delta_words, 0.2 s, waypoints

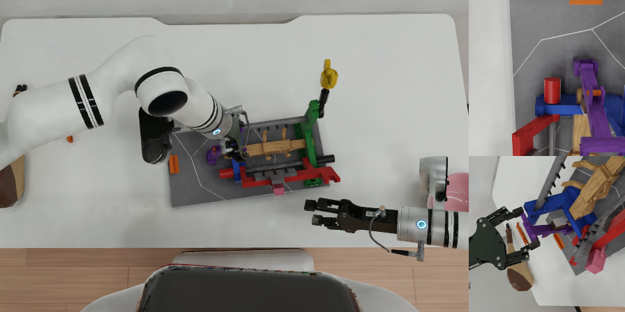R 140 672 41, -89 43 14, 36 86 -37, 58. L 0 700 190, 30 95 3, -13 1 99, 58. Camera 861, -2 98 22, 100 2 0

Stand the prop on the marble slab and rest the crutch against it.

R right 0 tipaway 0 open 1 L left 2 up 3 away 1 tipaway 0 open 1
